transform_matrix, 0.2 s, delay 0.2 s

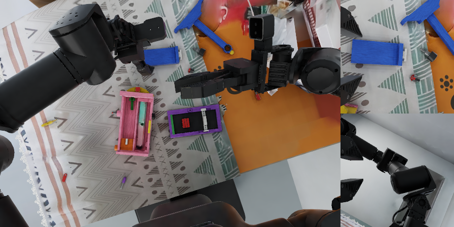R 311 -102 311, 3 98 21, 47 17 -87, 35. L 464 -49 71, -3 -25 -97, -99 16 -1, 71. Camera 271 -55 808, -1 -1 -100, -31 -95 1
right matrix: 0.882 0.469 0.033 0.311 -0.126 0.168 0.978 -0.102 0.454 -0.867 0.207 0.311; gripper: 0.035
left matrix: -0.154 -0.988 -0.026 0.464 -0.955 0.156 -0.251 -0.049 0.252 -0.014 -0.968 0.071; gripper: 0.071

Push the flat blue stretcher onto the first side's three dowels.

right matrix: 0.883 0.468 0.033 0.311 -0.125 0.168 0.978 -0.102 0.452 -0.868 0.207 0.310; gripper: 0.036
left matrix: -0.199 -0.979 -0.051 0.471 -0.947 0.205 -0.246 -0.055 0.251 0.000 -0.968 0.064; gripper: 0.072
